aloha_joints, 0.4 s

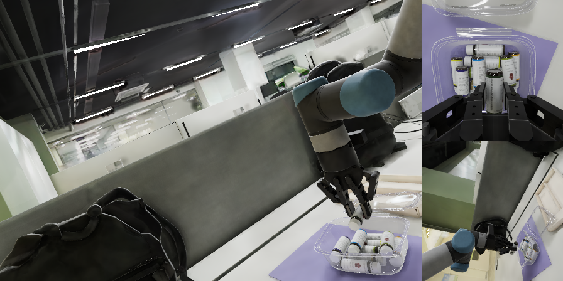R joints -188 -86 134 -137 -90 65, 406 78 120, 0 0 -100, -95 -30 0, 22. Camera -34 562 435, 89 -45 -7, -44 -81 -40
[-3.281, -1.505, 2.335, -2.398, -1.572, 1.129, 0.26]

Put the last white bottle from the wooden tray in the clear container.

[-3.289, -1.478, 2.342, -2.431, -1.572, 1.122, 0.00]
